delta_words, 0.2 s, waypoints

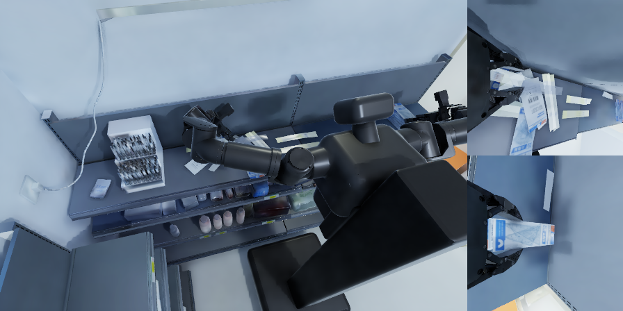R 1013 954 986, -17 74 65, 96 -3 29, 75. L -11 978 872, 50 82 28, 44 3 -90, 47. Camera 1027, 0 80 60, 100 0 0

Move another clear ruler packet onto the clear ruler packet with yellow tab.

R down 2 near 1 tipaway 0 close 13 L down 3 tipaway 0 open 1
